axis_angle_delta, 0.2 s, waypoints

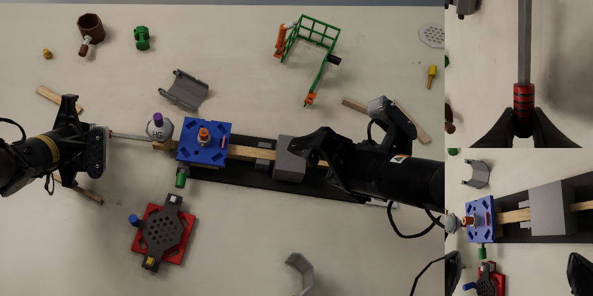R 247 -127 158, 49 51 -71, -22 -71 -67, 90. L 361 252 37, 64 -30 -70, -71 11 -70, 16. Camera -4 23 705, 44 -2 -90, -1 -100 1

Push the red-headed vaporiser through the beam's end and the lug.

right rotation: -0.90 -0.38 0.20 0.1; gripper: 9.0
left position: -0.1 -0.6 0.0; rotation: 0.27 0.61 0.74 0.2; gripper: 1.4
